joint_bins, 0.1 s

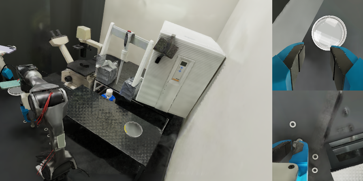R joints 68 95 -78 -1 62 136, 155 59 63, 7 14 -99, 91 -42 1, 16. L joints 22 67 -64 3 69 132, 250 382 97, 27 13 -95, 39 -92 -1, 44. Camera -242 -525 782, 82 19 -54, 38 -88 27

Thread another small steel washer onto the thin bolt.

128 132 124 127 131 128 2 128 128 128 128 128 128 71
